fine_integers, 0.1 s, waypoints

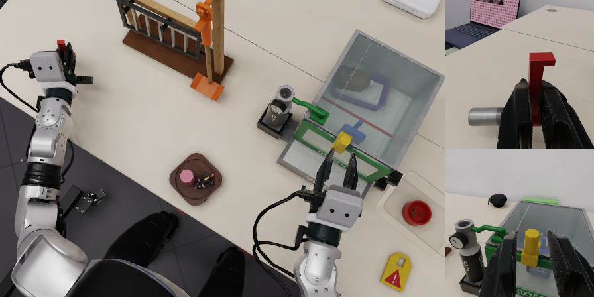R 356 -121 227, 97 26 -1, 26 -97 4, 27. L 320 450 69, 82 54 -17, 55 -83 2, 8. Camera 145 -36 849, 20 12 -97, 52 -85 0
35609,-12143,22688,-21101,-3220,-20960,2673,31990,45009,6892,-20599,-6380,-17503,783

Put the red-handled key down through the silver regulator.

35621,-12135,22713,-21109,-3285,-20955,2781,34037,42910,9684,-19871,-6627,-18858,0
